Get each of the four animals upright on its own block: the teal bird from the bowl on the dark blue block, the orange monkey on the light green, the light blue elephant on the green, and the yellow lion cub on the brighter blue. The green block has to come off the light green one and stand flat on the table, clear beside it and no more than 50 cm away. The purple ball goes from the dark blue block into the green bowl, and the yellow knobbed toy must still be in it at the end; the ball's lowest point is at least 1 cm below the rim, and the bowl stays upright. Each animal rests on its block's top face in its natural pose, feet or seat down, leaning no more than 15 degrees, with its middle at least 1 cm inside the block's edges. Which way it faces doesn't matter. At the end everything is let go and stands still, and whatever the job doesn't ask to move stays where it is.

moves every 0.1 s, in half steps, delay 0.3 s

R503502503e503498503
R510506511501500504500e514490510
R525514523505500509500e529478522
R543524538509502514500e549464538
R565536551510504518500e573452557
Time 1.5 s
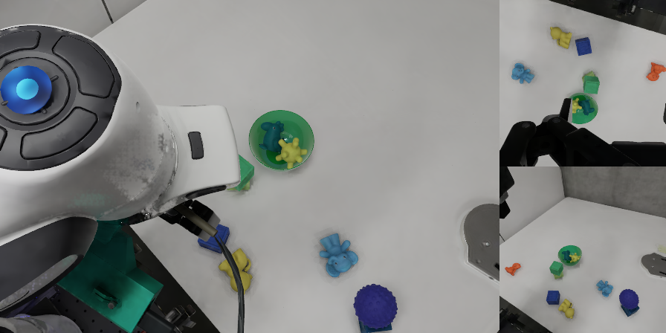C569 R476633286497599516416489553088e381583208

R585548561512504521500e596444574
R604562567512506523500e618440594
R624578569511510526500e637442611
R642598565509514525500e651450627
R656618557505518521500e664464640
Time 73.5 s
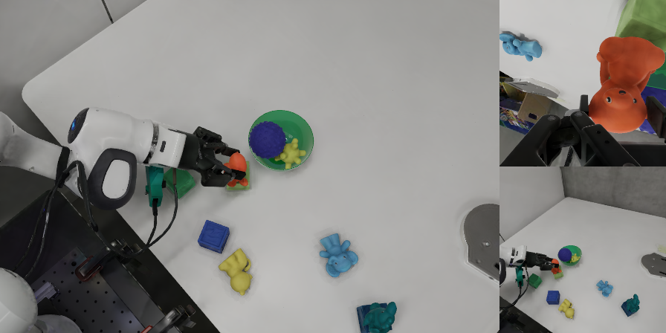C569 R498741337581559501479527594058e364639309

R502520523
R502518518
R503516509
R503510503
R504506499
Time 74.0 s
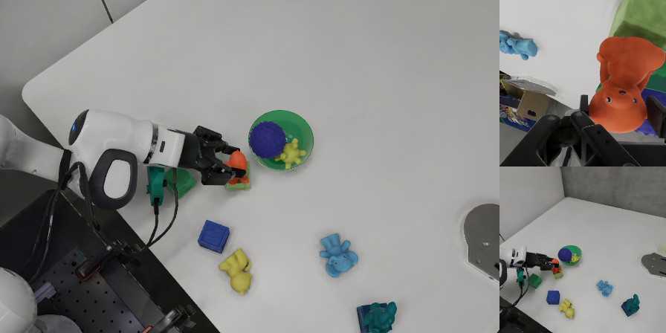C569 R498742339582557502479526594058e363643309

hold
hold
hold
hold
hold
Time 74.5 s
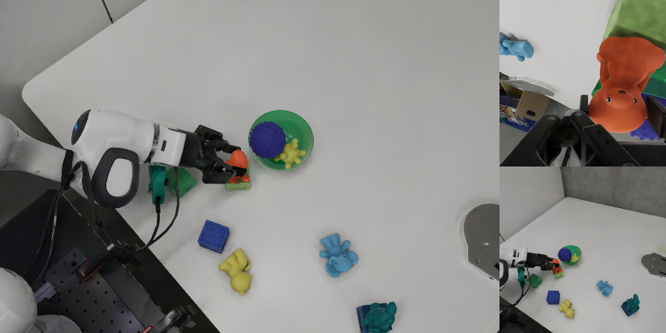C569 R498744340582557502479526594058e363646309

R496500501
R496500501
R496500501
R496500499
R496498499
R496498499501500502524
R497498499501500502524
R497498497500500500524
R499498496498500501516
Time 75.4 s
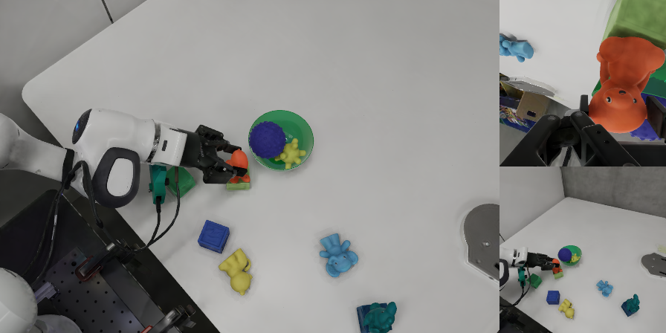C569 R498744341582557502480526594058e363645310

R481486494498500501506
R464474494
R440458493499502509500
R423444493498504518500
R421440486499508532500
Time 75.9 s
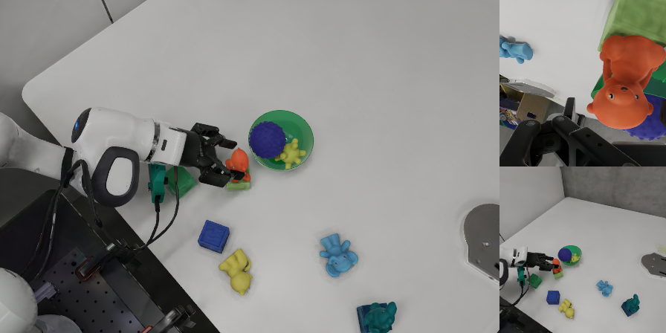C569 R497744341582558502480525595082e363643309

R426442475499514545500
R442450455498518554500
R456458441498520560500
R474472431500520561500
R486482429500522561500
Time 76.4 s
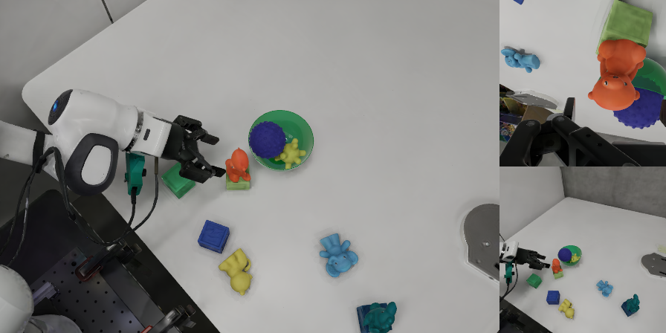C569 R487736339574568498482523595082e361628303

R498490427502522559500
R503492431503524556500
R506496432504526554500
R508498432505528551500
R512502432507528549500
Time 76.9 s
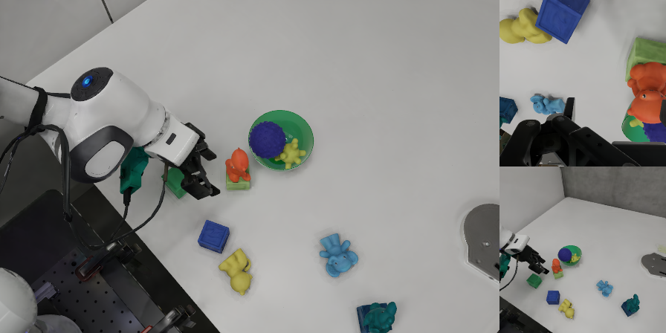C569 R485732326545588487489520597082e380600298

R517502433508530546500
R523504433509532543500
R526506429510536541500
R528510429513538538500
R528516429517540536500
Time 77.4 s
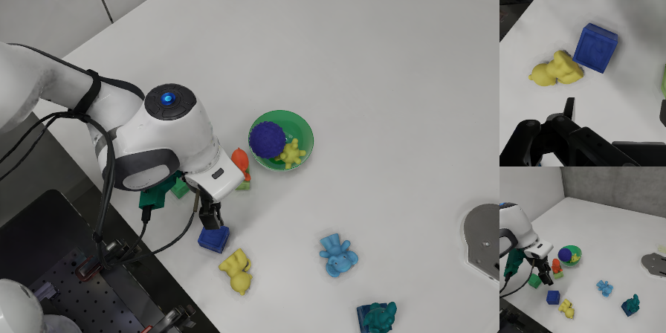C569 R487733310511598485503515599082e402588293

R527520427520540533500
R528524424521540531500
R520518448514528521500
R520522448515528518500
R519528447519530519500
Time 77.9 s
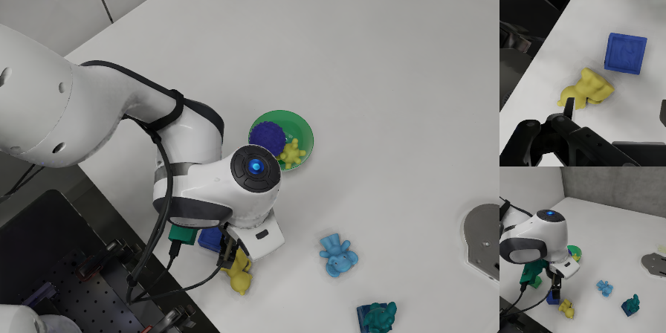C569 R492735294484599497524507597082e421585288

R524538434526534519500
R530542417528536520500
R532550410533534520500
R531556413533532520500
R520552436520522514500
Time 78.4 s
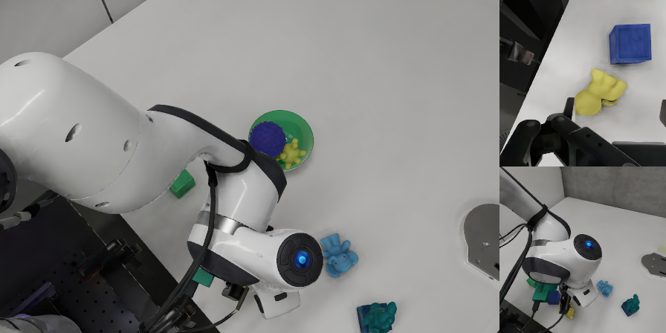C569 R496737284473594519543494590082e436586283

R515558446518518515500
R507562459516514516500
R504564463516512516500
R502560463509508514500
R493560475507508514500
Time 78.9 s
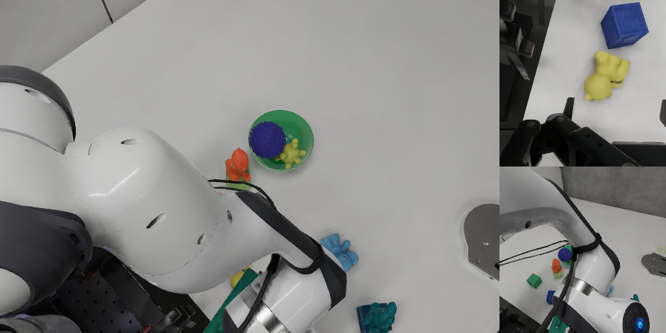C569 R501741271473585546559477577082e452592276

R488558491507506514500
R484556502507506514500
R482556502505506513500
R480554498505506513500
R480552497505504513500
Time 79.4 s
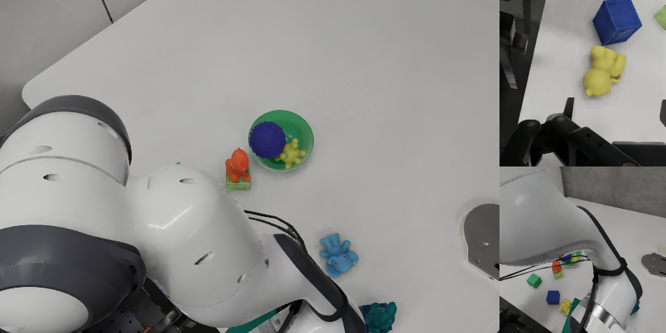C569 R503745269473577558564470571082e462598273

R480550497505504515500
R481548494503504514500
R481544490498504513500
R481540488496502512500
R481536490493500511500
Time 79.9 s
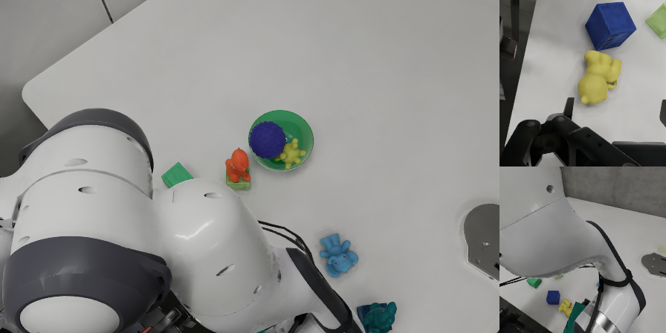C569 R502749271473572564567465566082e466602272

R481534490493500511500
R481534490493500511500
R481532490493502511500
R486526490495502510500
R494516494496502508500
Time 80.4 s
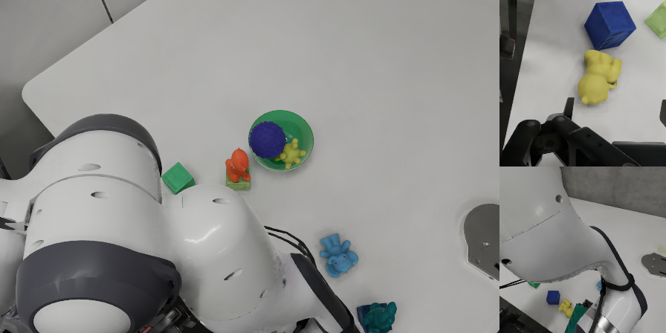C569 R502750271473571565567465565082e468604272

R499506498
hold
R503494503
R501492502
R499492503
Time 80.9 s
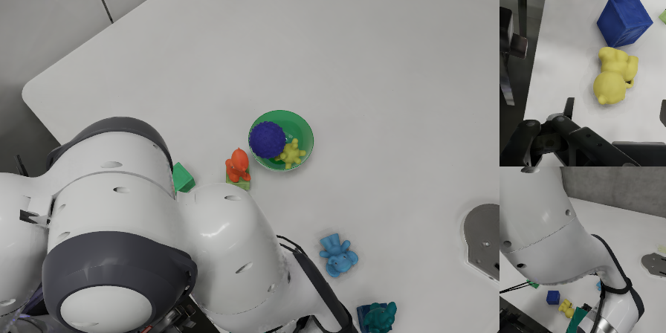C569 R500755270470571563569470566082e470608274

R498494501
R498494501
R498494501
R498494501
R498494501
R498494501
R496496499
R496496499
R495498498
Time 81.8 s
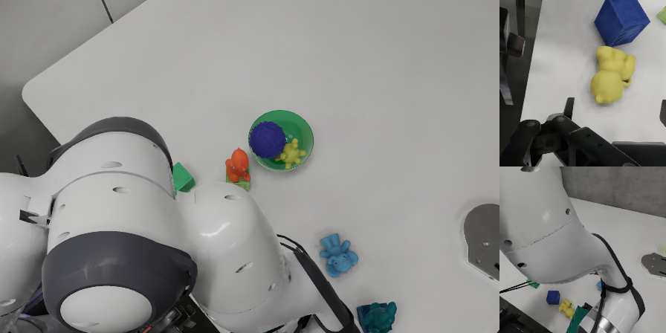C569 R501754270470571564569470566082e470608274

hold
hold
hold
hold
hold
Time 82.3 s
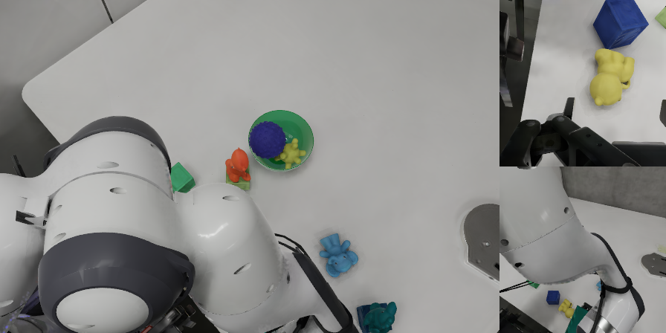C569 R500754270470571564569470565082e470608274

R493522517497498499485
R485538531496498501485
R481550543494498502488
R482556540492500501500
R486558532492500501500
R490554525494502500500
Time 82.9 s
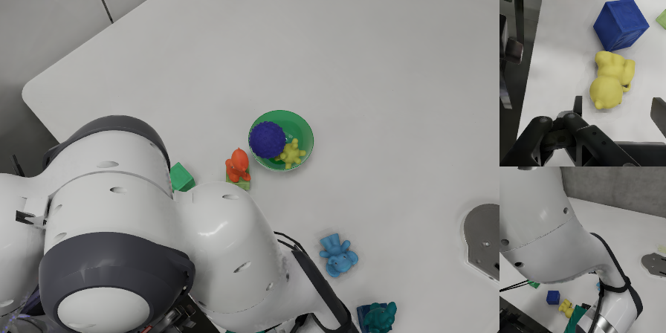C569 R499755272470570564569470566068e470608274

R491548518
R496544512
R497540510
R500538511
R500538511
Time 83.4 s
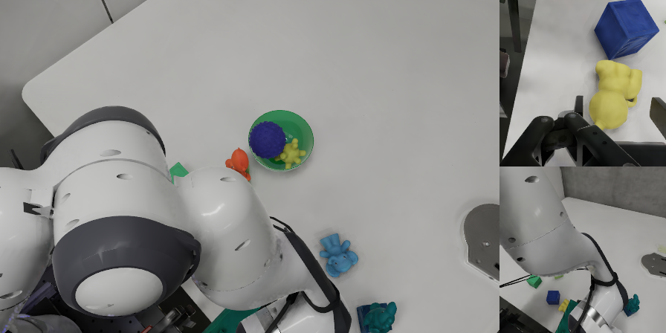C569 R496760278469571563569472567067e469610278

R500540513
R501536508
R502534506
R505530502
R506528500
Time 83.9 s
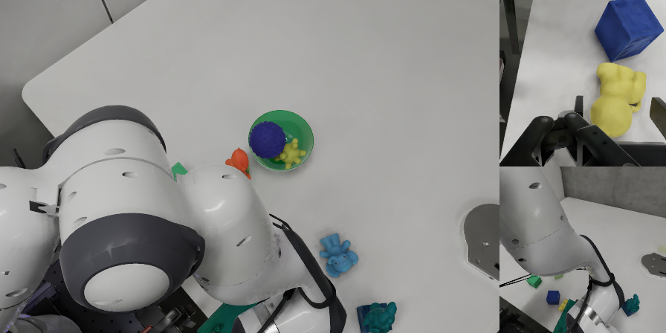C569 R494763281469571563570472566067e470612279

R506528500
R506526500
R504524501
R502518499
R502512499
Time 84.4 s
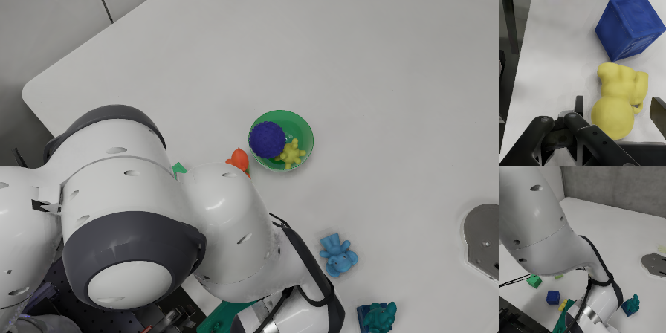C569 R494764281470572563570472566067e470612279

R502504499
hold
R502494499
R502494499
R500494500
